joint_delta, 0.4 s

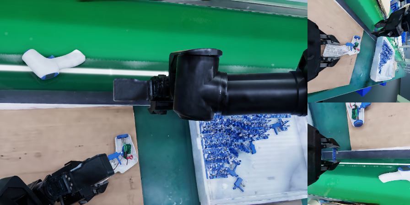R joints -80 -22 107 -99 -48 74 12, 446 -104 55, 23 -9 -97, 97 -2 23, 43. L joints 13 41 -35 -130 3 44 -30, 259 47 23, 24 -67 -70, -94 -34 1, 42. Camera 163 196 856, 30 -33 -89, -10 -94 32

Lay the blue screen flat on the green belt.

R388660814703723232769457 L500500500500500500500458
